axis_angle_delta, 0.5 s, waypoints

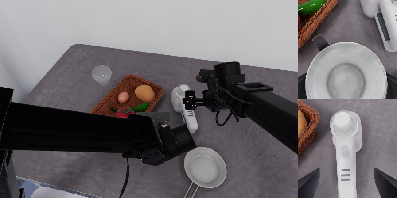R 411 -155 144, 55 31 -78, 29 -94 -17, 71. L 278 -41 105, 65 0 -76, 12 -99 11, 82. Camera -24 -58 631, 65 11 -75, 17 -99 0

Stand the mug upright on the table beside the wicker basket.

right position: 0.2 1.0 -1.5; rotation: -0.98 0.09 0.15 8.2; gripper: 7.0
left position: -0.3 1.1 -2.0; rotation: 0.94 -0.22 0.26 6.7; gripper: 4.1
